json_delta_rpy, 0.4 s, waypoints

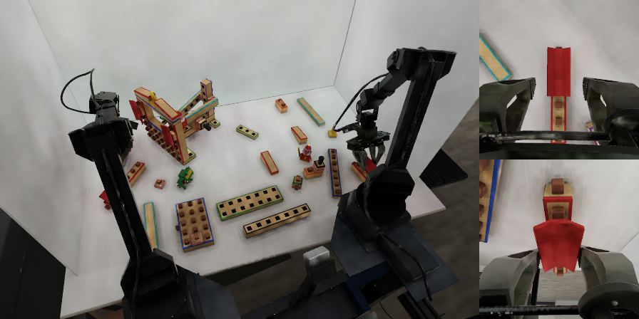R 178 -456 70, -50 2 -87, -2 -100 -1, 43. L 453 367 147, -33 33 -89, 70 72 1, 56. Camera -220 190 828, 60 -24 -76, -38 -92 -1

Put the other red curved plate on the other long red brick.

{"right": {"position": {"x": 0.4, "y": 0.0, "z": -4.1}, "rotation": {"roll": -0.1, "pitch": -0.1, "yaw": 0.3}, "grip": 0.00}, "left": {"position": {"x": -0.4, "y": -0.6, "z": -0.8}, "rotation": {"roll": 0.1, "pitch": -0.6, "yaw": -0.4}}}
